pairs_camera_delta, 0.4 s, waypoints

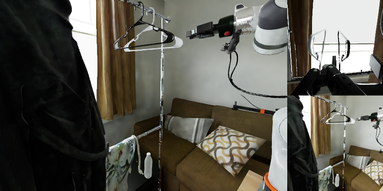R 210 -274 562, -84 -2 54, -54 19 -82, 60. Camera 819, -1 -98 -18

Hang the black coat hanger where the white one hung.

position x=-5 y=+2 z=-5 rotation rx=-1.7 ry=+0.7 rz=+1.2
